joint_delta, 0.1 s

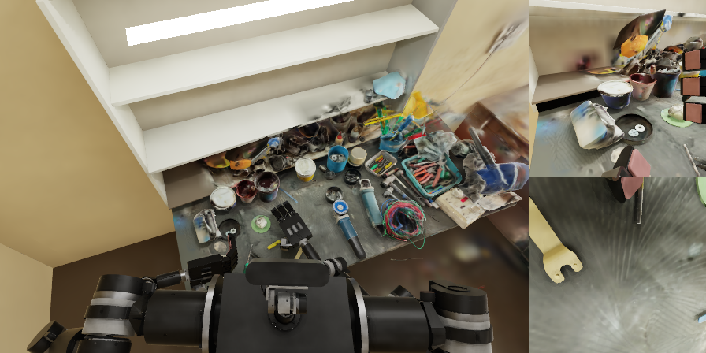R joints 117 -94 -132 -47 43 -14 -38, 476 -32 23, 11 82 -57, 92 -31 -25, 117, tips -38 85 165, 68 209 226, 64 237 201, 64 256 169. L joints 89 42 115 125 82 35 124, 309 292 185, 16 -28 -95, -77 57 -29, 86, tips -28 -95 161, 1 -187 192, -7 -209 166, -7 -227 136. Camera -111 25 1467, 55 4 -84, 3 -100 -2

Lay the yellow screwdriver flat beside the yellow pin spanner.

R470497549437503547448500t500500500i500500500m500500500r500500500 L500500500500500500500499t500500500i501499500r501499500
